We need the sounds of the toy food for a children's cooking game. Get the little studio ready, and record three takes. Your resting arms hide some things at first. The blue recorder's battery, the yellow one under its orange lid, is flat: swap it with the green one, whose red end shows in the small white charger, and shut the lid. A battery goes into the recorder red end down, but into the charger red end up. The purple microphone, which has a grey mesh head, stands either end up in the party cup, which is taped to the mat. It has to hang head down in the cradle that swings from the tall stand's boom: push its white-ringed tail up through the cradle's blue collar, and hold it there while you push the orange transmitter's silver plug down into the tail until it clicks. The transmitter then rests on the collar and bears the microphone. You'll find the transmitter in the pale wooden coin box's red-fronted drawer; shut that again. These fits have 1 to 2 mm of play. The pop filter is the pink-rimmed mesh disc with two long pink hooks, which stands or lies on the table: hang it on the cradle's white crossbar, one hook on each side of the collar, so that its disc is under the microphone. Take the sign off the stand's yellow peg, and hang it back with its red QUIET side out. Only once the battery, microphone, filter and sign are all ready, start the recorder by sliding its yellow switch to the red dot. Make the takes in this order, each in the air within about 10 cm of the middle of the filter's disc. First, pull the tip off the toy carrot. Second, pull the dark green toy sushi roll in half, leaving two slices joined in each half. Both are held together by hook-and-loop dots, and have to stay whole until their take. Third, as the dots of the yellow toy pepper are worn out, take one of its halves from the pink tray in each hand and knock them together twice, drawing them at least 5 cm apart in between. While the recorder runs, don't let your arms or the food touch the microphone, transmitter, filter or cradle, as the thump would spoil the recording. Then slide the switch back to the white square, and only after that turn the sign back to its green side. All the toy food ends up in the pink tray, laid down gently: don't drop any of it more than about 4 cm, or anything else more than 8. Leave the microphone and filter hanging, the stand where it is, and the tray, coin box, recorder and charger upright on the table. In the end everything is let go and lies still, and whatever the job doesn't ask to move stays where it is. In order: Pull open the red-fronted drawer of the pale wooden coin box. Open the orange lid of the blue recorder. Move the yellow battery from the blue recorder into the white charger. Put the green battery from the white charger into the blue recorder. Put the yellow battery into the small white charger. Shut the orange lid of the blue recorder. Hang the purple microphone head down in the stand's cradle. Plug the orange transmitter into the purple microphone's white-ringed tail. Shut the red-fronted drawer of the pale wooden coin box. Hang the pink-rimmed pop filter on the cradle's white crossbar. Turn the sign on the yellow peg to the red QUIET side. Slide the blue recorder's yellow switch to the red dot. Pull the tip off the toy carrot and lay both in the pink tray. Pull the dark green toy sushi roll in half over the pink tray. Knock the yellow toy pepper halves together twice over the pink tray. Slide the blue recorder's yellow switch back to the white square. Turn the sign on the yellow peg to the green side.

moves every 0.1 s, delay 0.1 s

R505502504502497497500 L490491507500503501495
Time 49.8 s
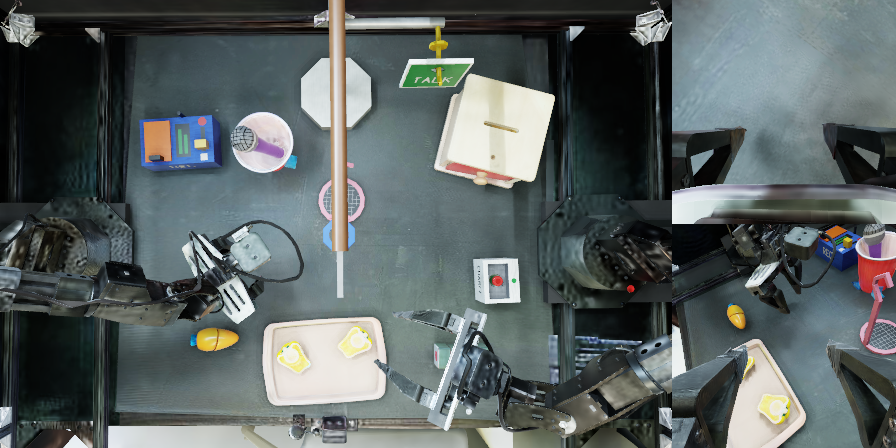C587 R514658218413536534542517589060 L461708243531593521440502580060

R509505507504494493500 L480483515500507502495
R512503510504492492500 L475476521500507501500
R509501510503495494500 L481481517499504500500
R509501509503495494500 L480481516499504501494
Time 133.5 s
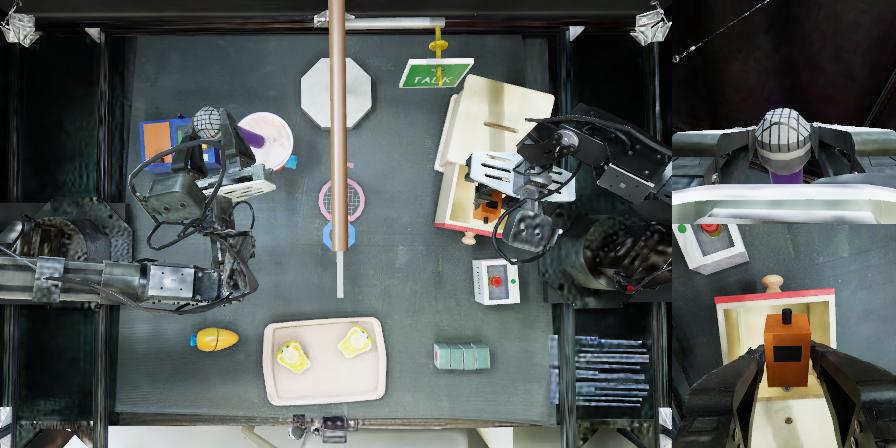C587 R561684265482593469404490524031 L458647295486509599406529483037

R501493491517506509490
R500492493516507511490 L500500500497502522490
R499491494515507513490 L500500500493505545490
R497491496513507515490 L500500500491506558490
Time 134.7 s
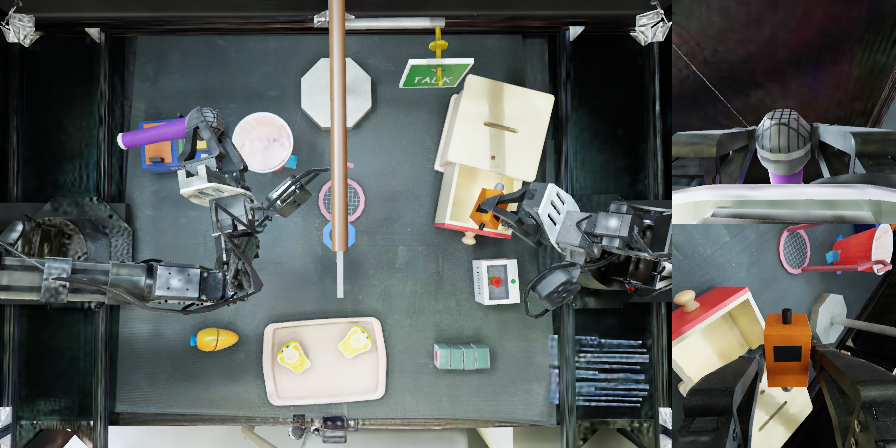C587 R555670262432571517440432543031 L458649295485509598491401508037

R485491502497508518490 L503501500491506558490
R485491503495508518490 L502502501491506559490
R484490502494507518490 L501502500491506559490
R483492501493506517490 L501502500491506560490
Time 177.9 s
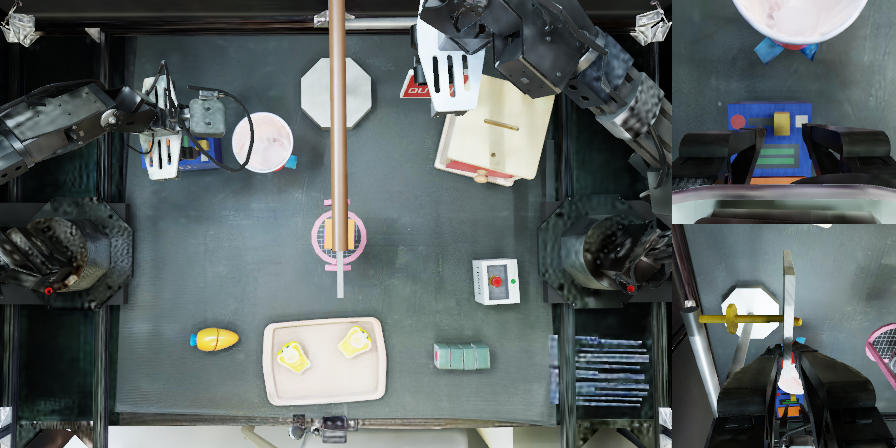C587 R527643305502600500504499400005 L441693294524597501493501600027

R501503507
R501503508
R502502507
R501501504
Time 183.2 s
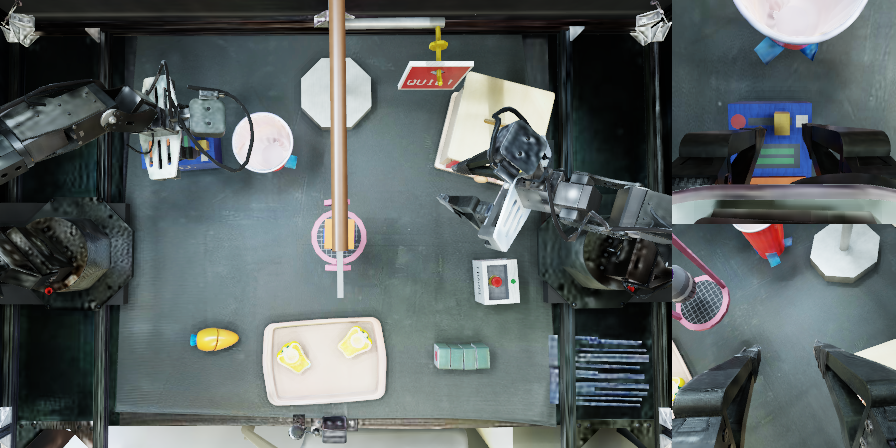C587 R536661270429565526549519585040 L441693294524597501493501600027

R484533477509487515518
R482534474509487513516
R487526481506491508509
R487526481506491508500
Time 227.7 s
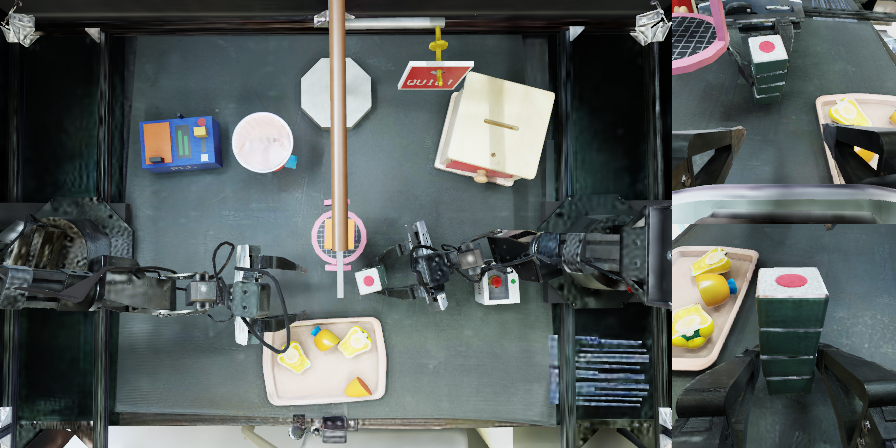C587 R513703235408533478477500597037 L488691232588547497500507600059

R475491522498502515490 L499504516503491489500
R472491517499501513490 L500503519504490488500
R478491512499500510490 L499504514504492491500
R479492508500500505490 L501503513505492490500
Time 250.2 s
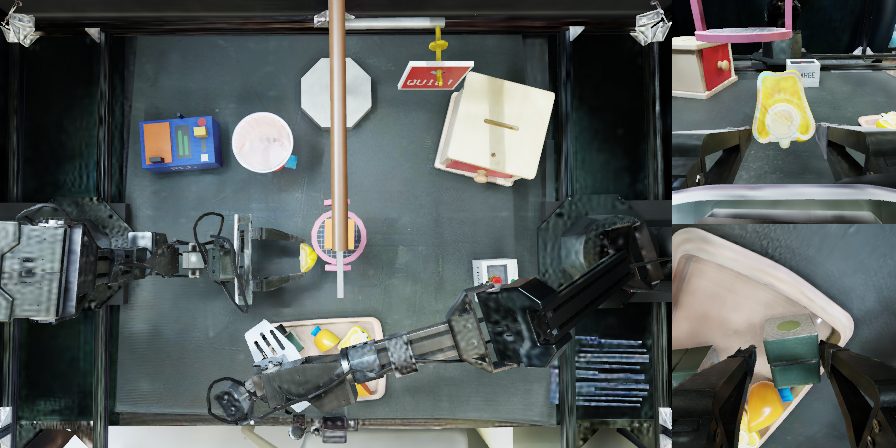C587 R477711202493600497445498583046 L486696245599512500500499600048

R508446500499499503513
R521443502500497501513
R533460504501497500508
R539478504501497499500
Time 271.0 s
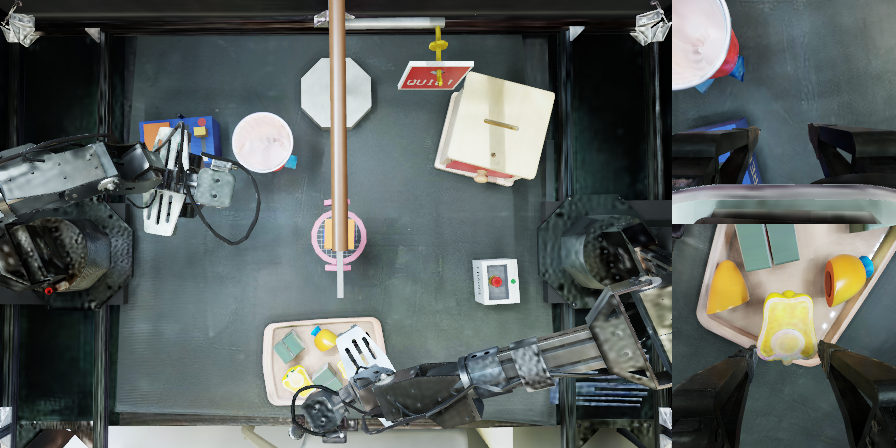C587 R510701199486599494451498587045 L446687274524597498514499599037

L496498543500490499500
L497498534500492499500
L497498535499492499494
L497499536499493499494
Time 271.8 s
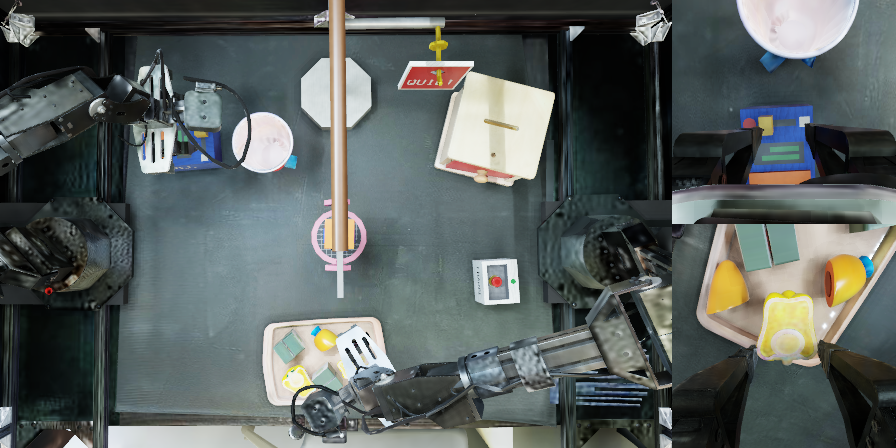C587 R510701199486599494451498587045 L442686296526597501496500600032

L500510509
L499512507499498500500
L497513505
L497512504
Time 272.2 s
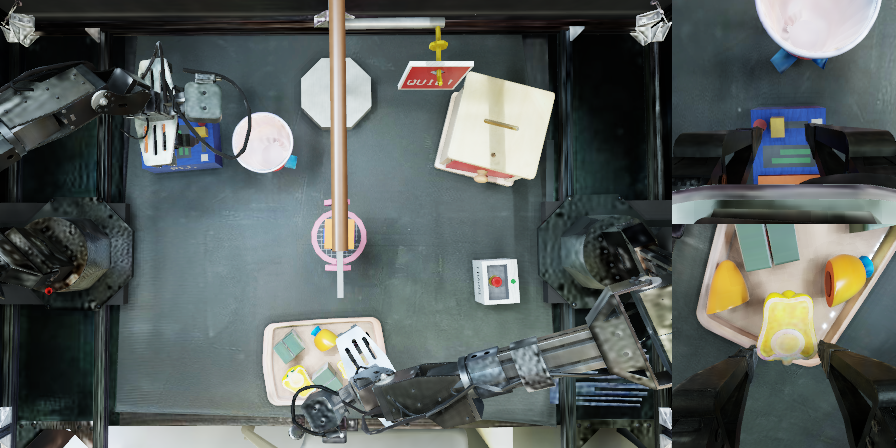C587 R510701199486599494451498587045 L442688299527596502494499600032

L497511503
L497510502
L497509503
L497509503498499501500
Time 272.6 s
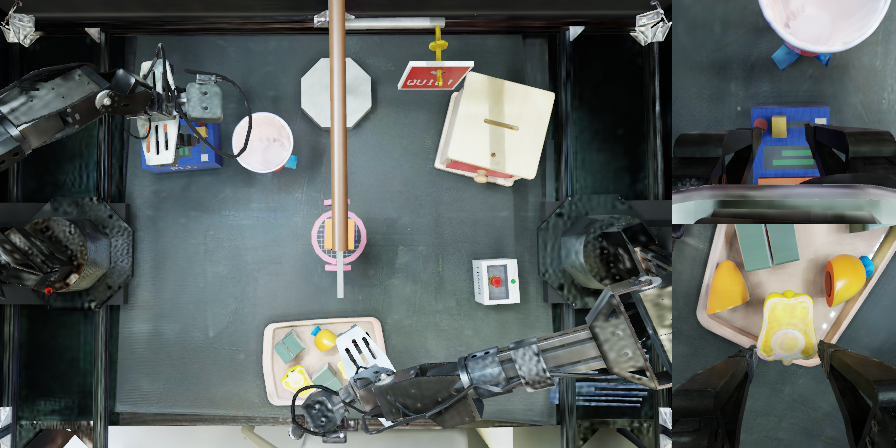C587 R510701199486599494451498587045 L442691299526596502494499600032

L497509503
L497507502
L498504501
L499504501
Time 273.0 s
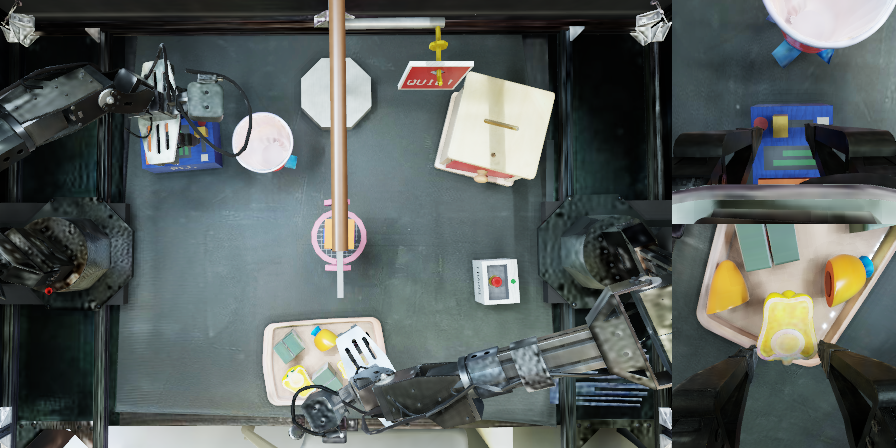C587 R510701199486599494451498587045 L442692300526597501494500600032

L498504502
L498503502
L499502501
hold
hold
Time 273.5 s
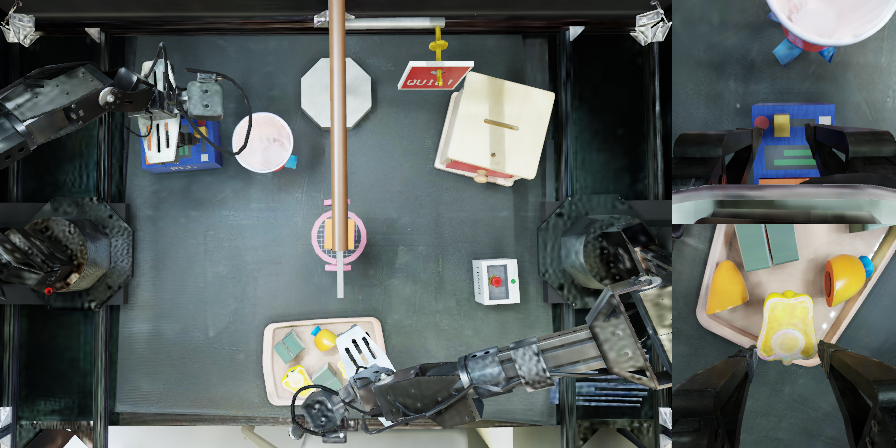C587 R510701199486599495451498587045 L441693300526597501493501600032

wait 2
R502510501 L498512499
R504520501500500498490 L497523497499500501500
R504524502 L497526496
R504523502 L499522496
R501517501500499500490 L501511493
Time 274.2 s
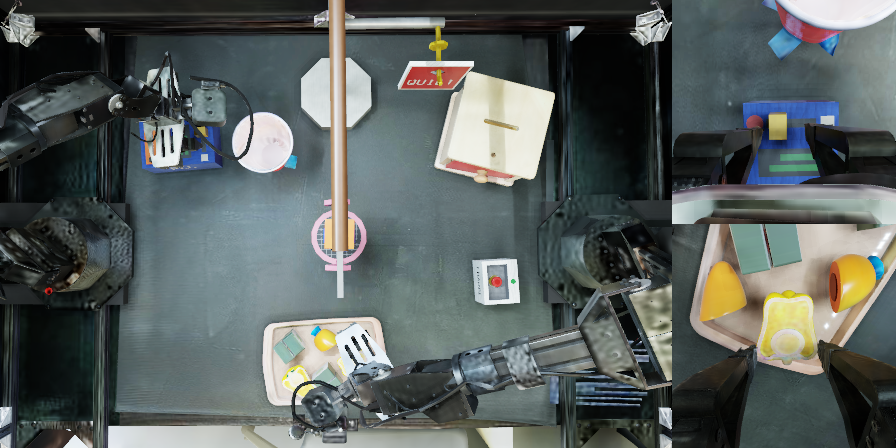C587 R510706199487599494452499588045 L440700299525597500493502600032

R499514500500499501490 L502501490501500499500
R500509500 L502498486
R502506501 L503498483
R503504501 L503498483
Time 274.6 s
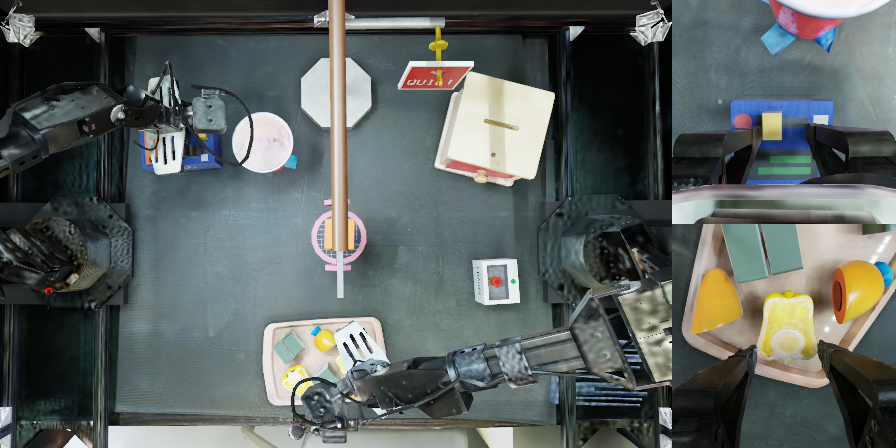C587 R509709199485599494452498588045 L440702296525597501492502600032

R504504501 L503498483
R502503501500499500515 L504498484
R501501500500499500515 L505498485
R501501500500500500514 L505498490
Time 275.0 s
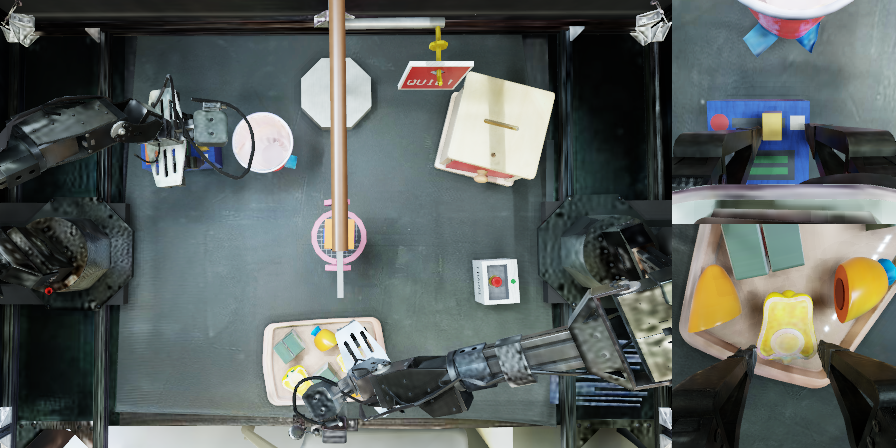C587 R510710199486599494451498587052 L441702292525597501492501600032

L504498493
L503498494
L502499494
R497478499500500502500 L504478501501501499500
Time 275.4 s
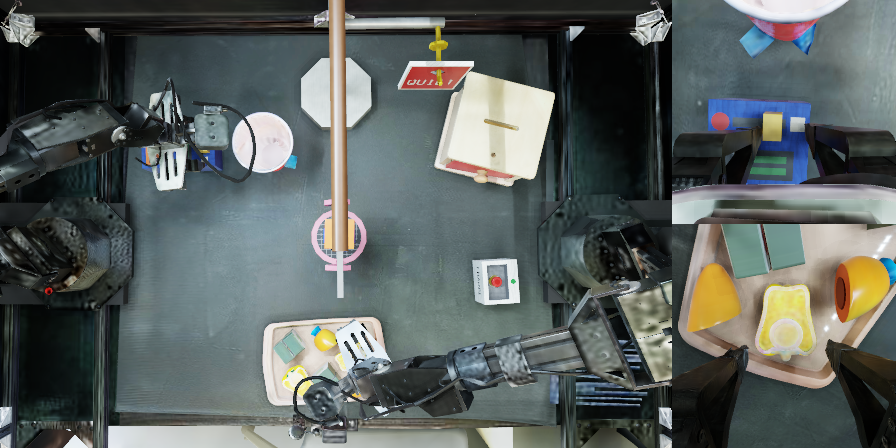C587 R510710199486599494451498587059 L441701291525597501492501600032

R494456498499500503500 L505457508501501499500
R502446500499502503500 L503458497
R510446502499504503500 L500471482501500500500
R517456504499504501500 L499481473
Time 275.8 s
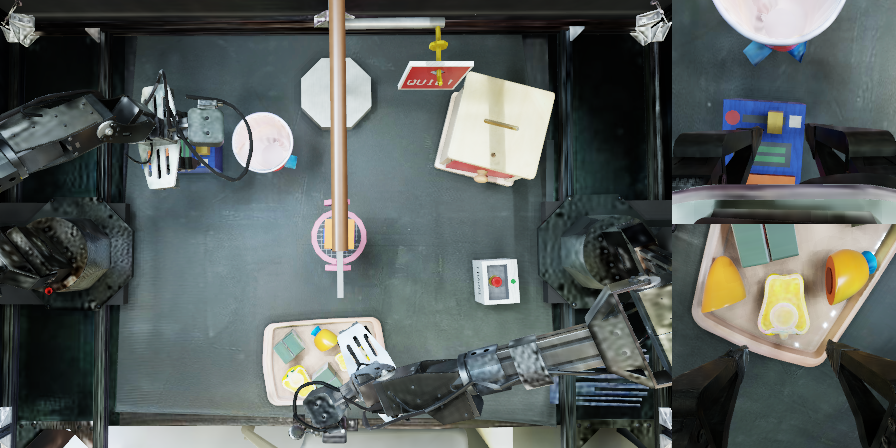C587 R511700200486599495452498588059 L442691289526597501492501600032

R526466506499504500496 L499486469
R533472506500504500500 L498488469
R536474506499504500500 L498489469500501500500
R526482503 L498493480
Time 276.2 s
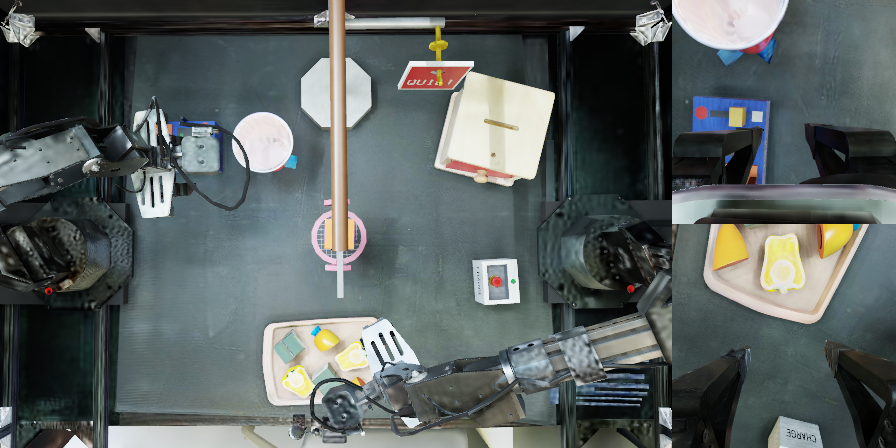C587 R520690203487599495457498590056 L442686278526597501492501600032

R526483504500502500500 L498492480
R531482505500503500500 L498491477
R537478506500503500500 L499489470
R526484503 L500493480
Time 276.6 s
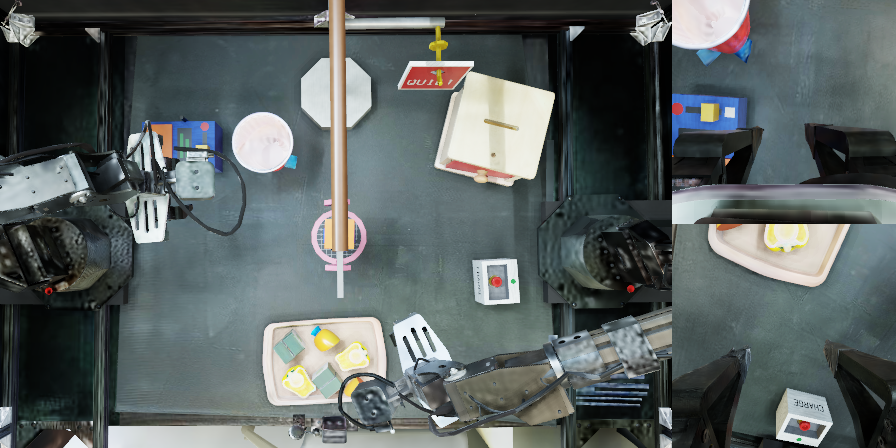C587 R530684206487599496460499592056 L442682269526596501492501600032

R524483506500502500494 L500497492
R527481510500503499494
R532476513500504499500 L499500503
R522484508 L499501503
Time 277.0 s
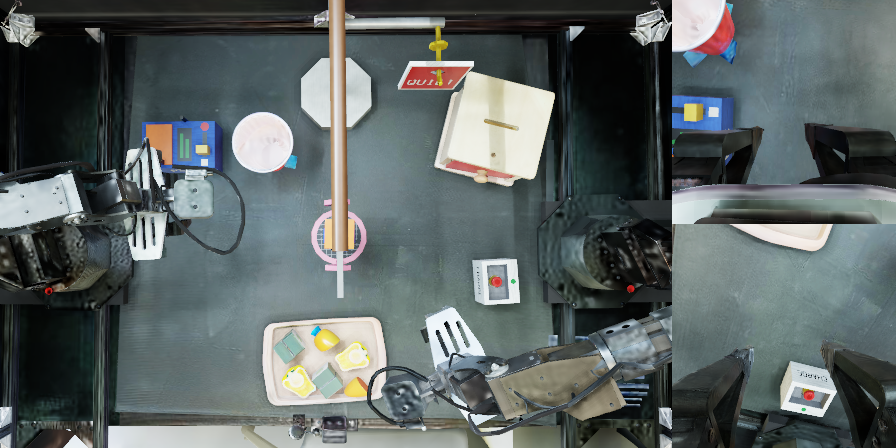C587 R539678209488599496463499593051 L442681265526596501494500600032

R513480512500503500500 L500500503
R508475518500503500500
R506468523499504500500
R501473518499504501500
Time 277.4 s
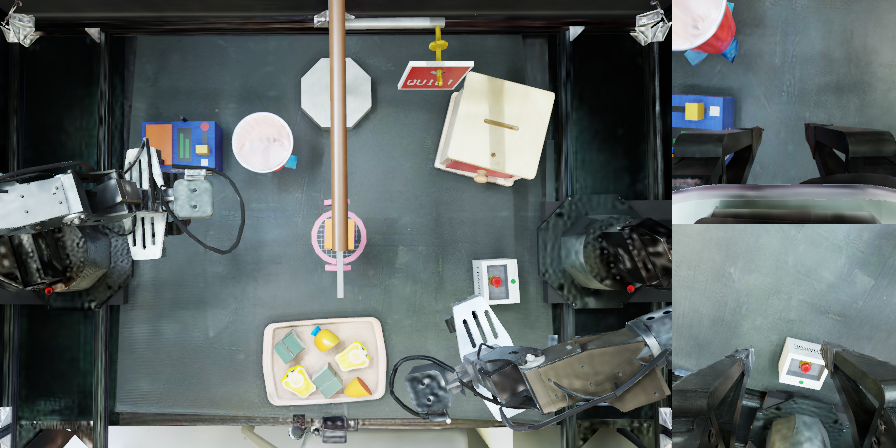C587 R545671214489599497466499594051 L441681265526597502494500600032

R498473520499504501495
R496471523500503501495
R495468529500504500500
R495476521500503501500
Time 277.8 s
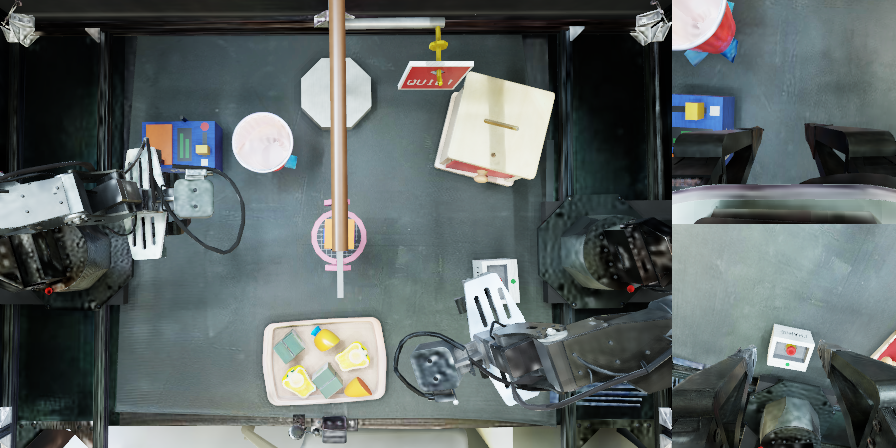C587 R545662222489599497470499595046 L441681265526597502494500600032

R495476521500503500500
R494474523500503499500
R493471529500504499500
R493471531500505498494
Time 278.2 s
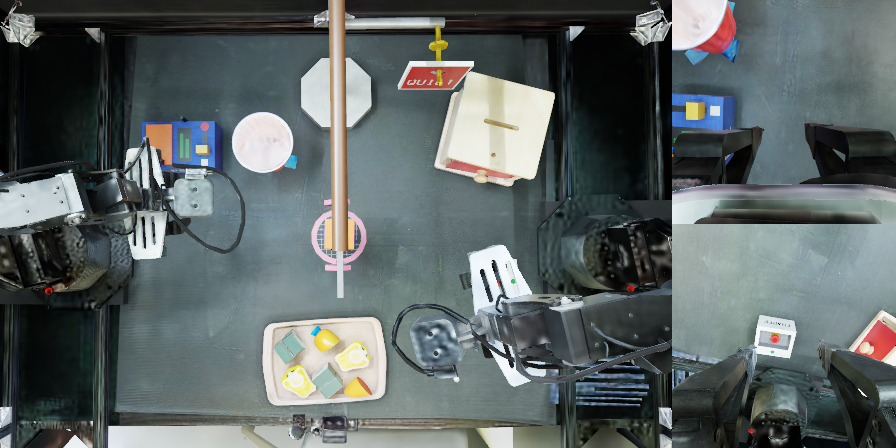C587 R544654231490599498474499596046 L441681266526597502493500600032

R493471530500504498494
R494471530500504498500
R495480520500503499500
R495482523500503499500
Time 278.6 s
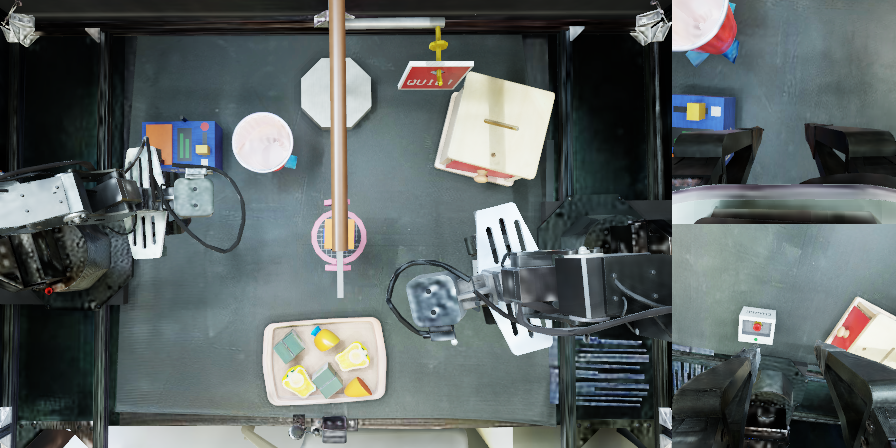C587 R543644241492600499479499598041 L442681266526597502493500600032

R494482528500503499500
R494480536500505499500
R495486526500504500500
R495490526500503499495
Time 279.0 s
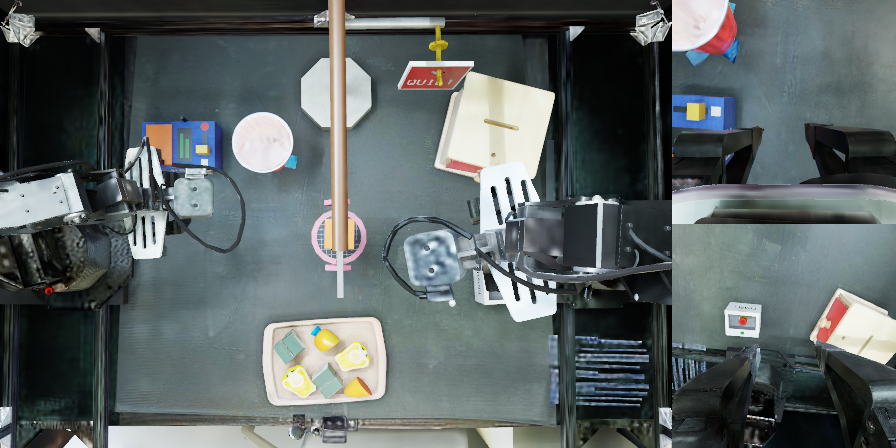C587 R542638251492600500483499598041 L442681266526597502493500600032

R494493531500502499495
R494492540500504499500
R495495530500504499500
R495496529500503499500
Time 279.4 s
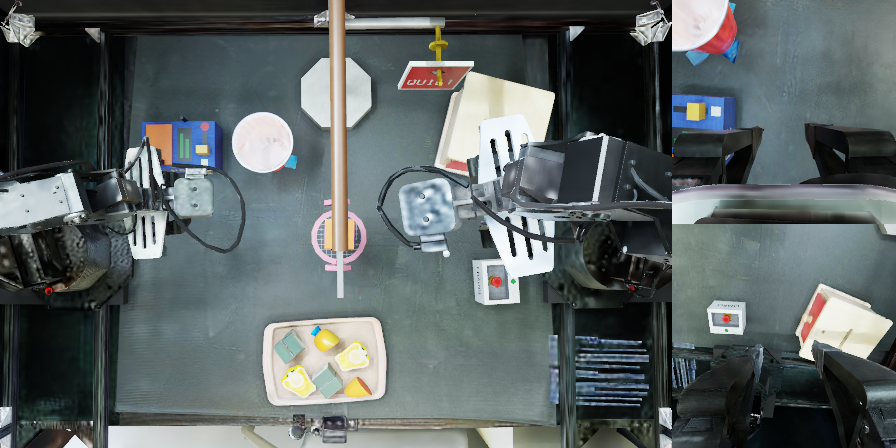C587 R541636262493600501486498599036 L442681266526597502493500600032

R494497532500502499500
R495497542500504499500
R496498531500504499500
R496497530500503499495
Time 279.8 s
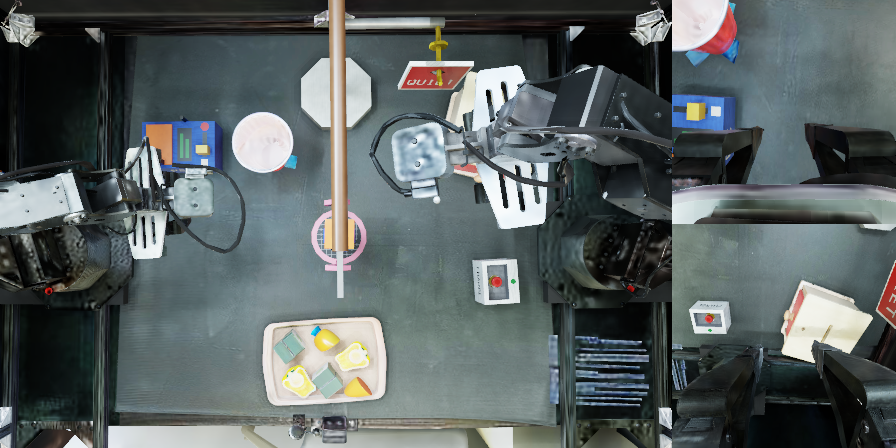C587 R540635273495600501489498599036 L442681266526597502493500600032

R495497533501502499495
R496497542501504499500
R497497531500504500500
R497498531500504500500
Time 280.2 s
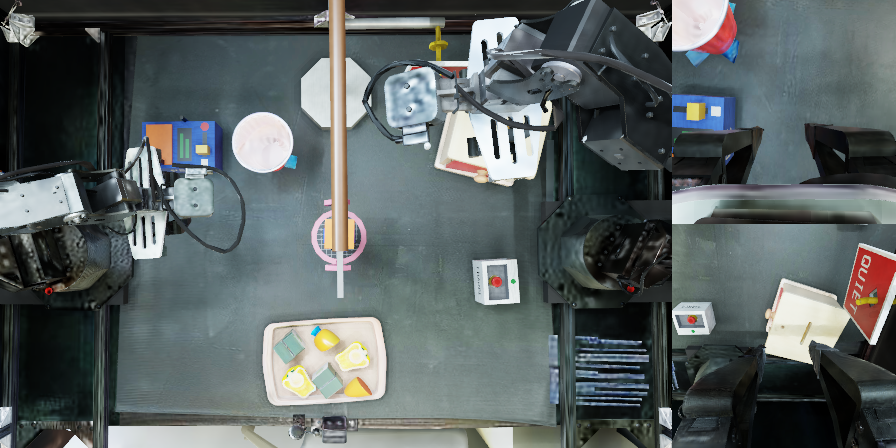C587 R539634285496600502493498600032 L442681266526597502493500600032

R496497531
R496497533500503499500
R497498530500503499500
R498498519
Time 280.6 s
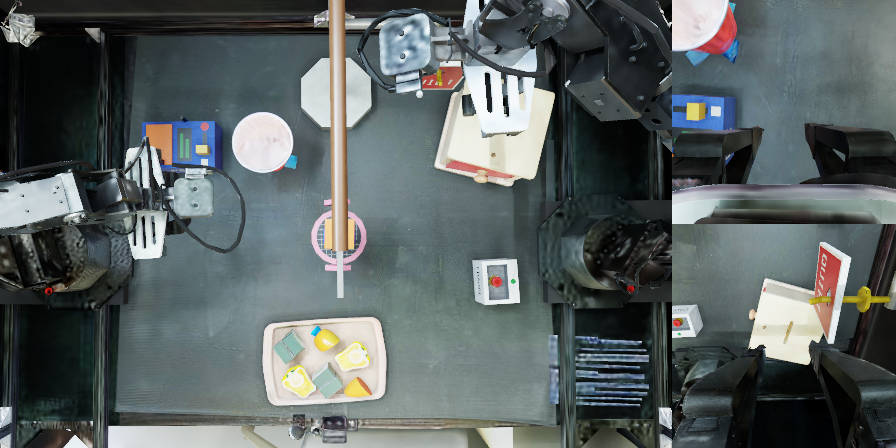C587 R538634295497600502496498600032 L442681266526597502493500600032

R499501514
R499504513500501500500
R500505513
R500504512
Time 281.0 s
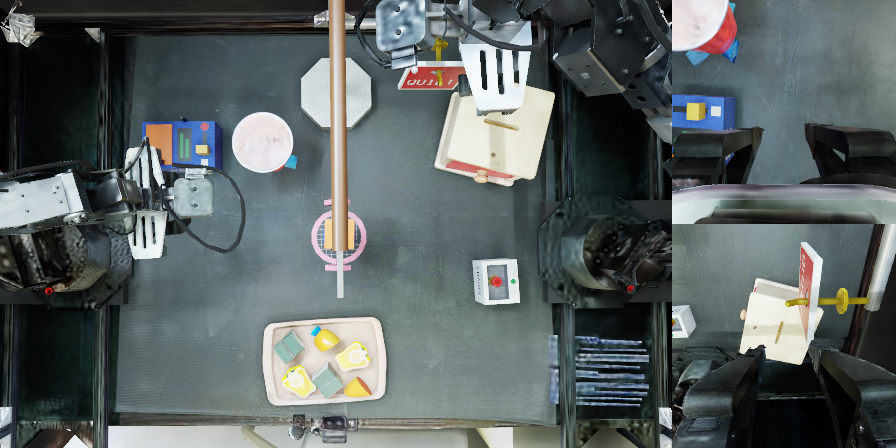C587 R538635300498600502497498600032 L442681266526597502493500600032

R499503510
R499503508500500500500
R499503508
R499502507
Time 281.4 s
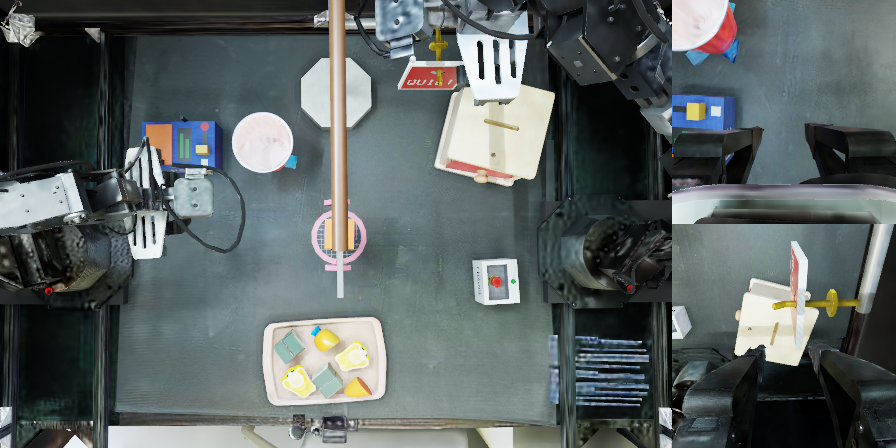C587 R538637302498600501497499600032 L442681266526597502493500600032

R499502507500501500500
R499501506
R499500505
R499499504
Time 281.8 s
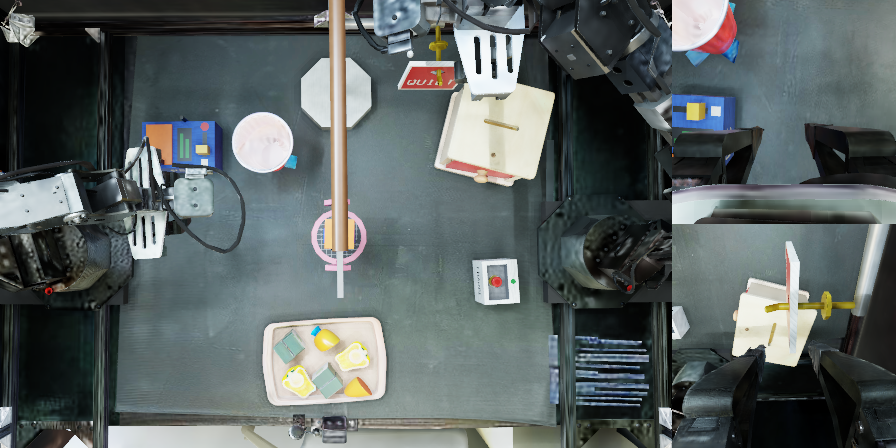C587 R538638304499600501498499600032 L442681266526597502493500600032

R499499503
R500498503
R500498503
R500498502
hold
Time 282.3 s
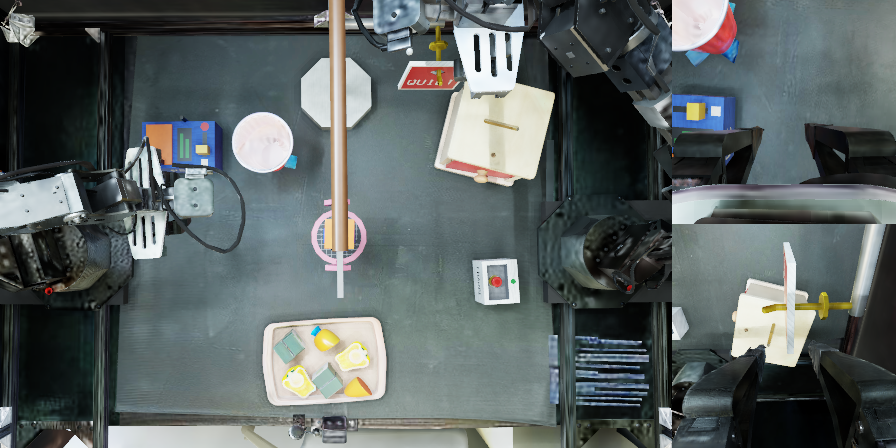C587 R538638304499600501498499600032 L442681266526597502493500600032

hold
hold
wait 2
R501507500
R502514499
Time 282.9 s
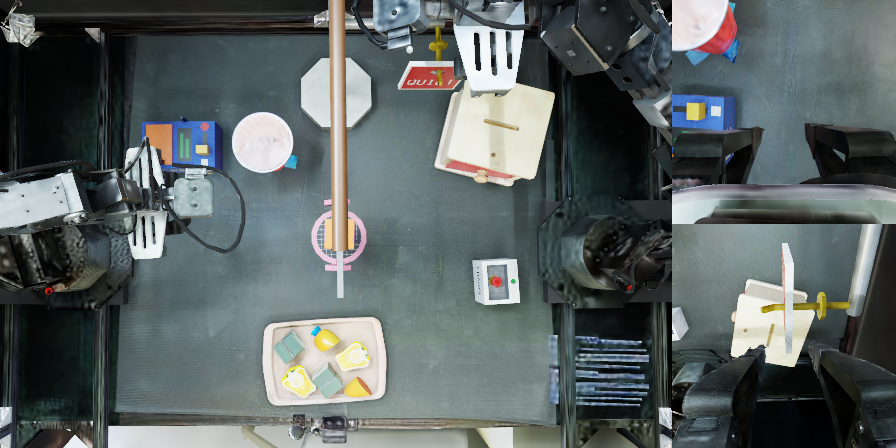C587 R537638305498600501498499600032 L442681266526597502493500600032

R501519499
R501518499
R501510499
R502503498
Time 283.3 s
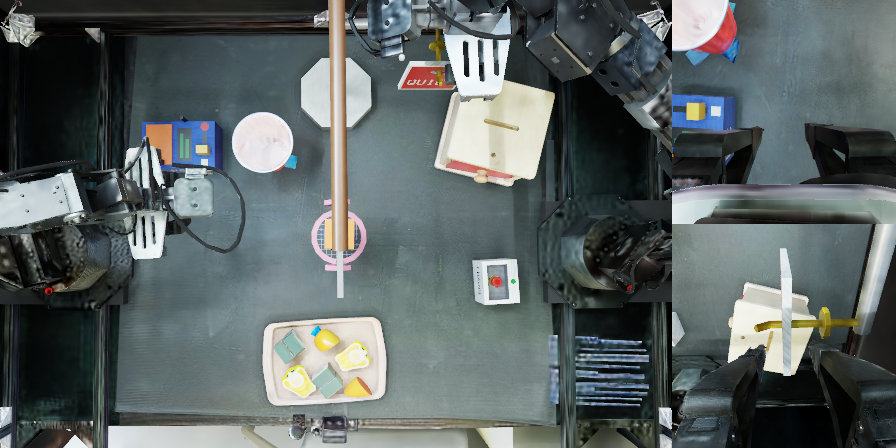C587 R537644305499600501499499600032 L442681266526597502493500600032

R502498497
R502498497
R502497497
R502497497
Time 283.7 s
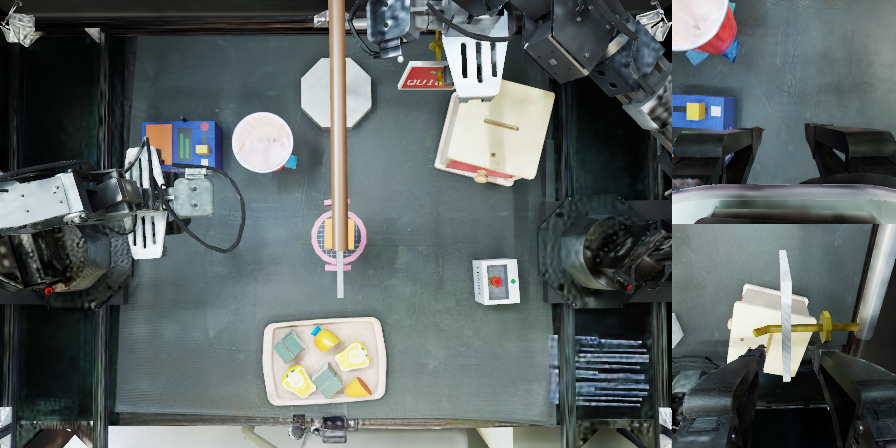C587 R537645305499600501498499600032 L442681266526597502493500600032

R502497497501500500468
R501498498501500500468
R501499499500500500482
R500500499500500500495
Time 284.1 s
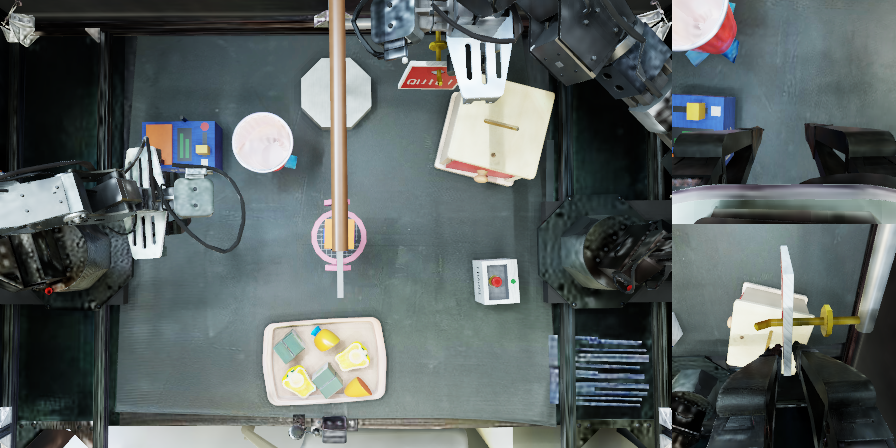C587 R538644305499600502499498600005 L442681266526597502493500600032

R500500500500500500495
R500500500500500500495
R498494496
R497488493501500501495
R498489487
R499493482500499500495
